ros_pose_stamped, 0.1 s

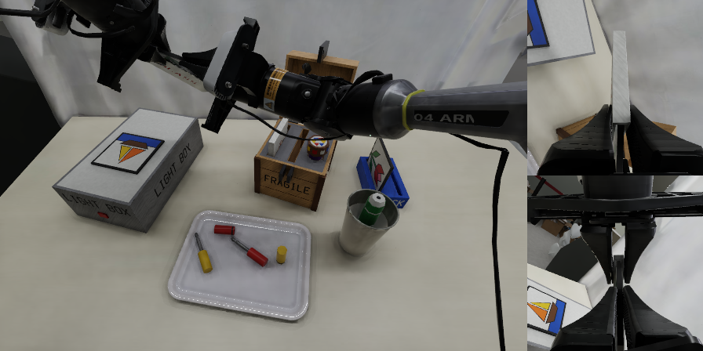R 400 90 326, 43 90 6, 66 -36 66, 5. L 421 143 334, 69 -7 -72, 65 -37 66, 12. Camera 20 -22 492, 68 0 -73, 2 -100 1
right_pose: {position: {x: 0.4001, y: 0.0898, z: 0.3258}, orientation: {x: -0.415, y: -0.546, z: -0.713, w: 0.147}}
right_gripper: {position: 0.0047}
left_pose: {position: {x: 0.4209, y: 0.1428, z: 0.3338}, orientation: {x: 0.775, y: 0.510, z: 0.291, w: 0.235}}
left_gripper: {position: 0.0121}

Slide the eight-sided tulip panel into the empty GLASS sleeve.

right_pose: {position: {x: 0.4062, y: 0.0939, z: 0.3236}, orientation: {x: -0.411, y: -0.542, z: -0.718, w: 0.148}}
right_gripper: {position: 0.0000}
left_gripper: {position: 0.0000}
